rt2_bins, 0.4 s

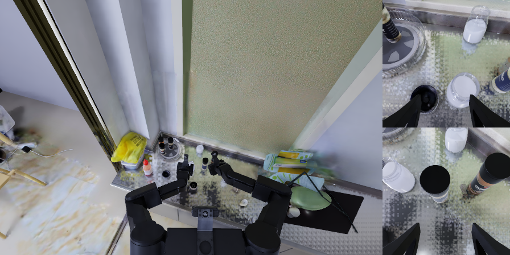R 508 -104 133, 56 28 -78, 43 -90 0, 57. L 525 70 116, 78 -10 -62, -12 -99 0, 54. Camera -110 68 1275, 64 -2 -77, 0 -100 3

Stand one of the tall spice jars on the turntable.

0 108 92 141 142 98 132 106 117 97 128 130 138 117 115
